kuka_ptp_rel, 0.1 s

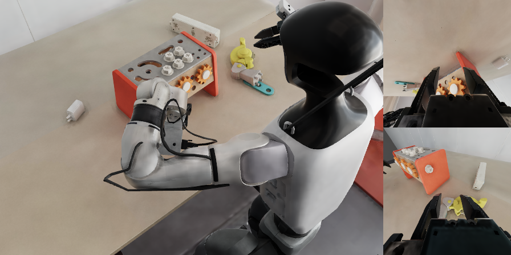R joints -55 -76 62 32 80 -3 52, 375 -209 129, 56 72 -40, 76 -64 -8, 38. L joints -68 76 -42 -19 50 -80 -49, 263 161 103, 37 -10 -93, 57 81 14, 47. Camera -220 415 780, 52 -35 -78, -55 -83 0

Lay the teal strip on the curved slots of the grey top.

R: GRIP(38.5)
L: PTP_REL {A1 0.08, A2 0.05, A3 0.05, A4 -0.07, A5 -0.01, A6 0.05, A7 0.01}
L: GRIP(48.6)
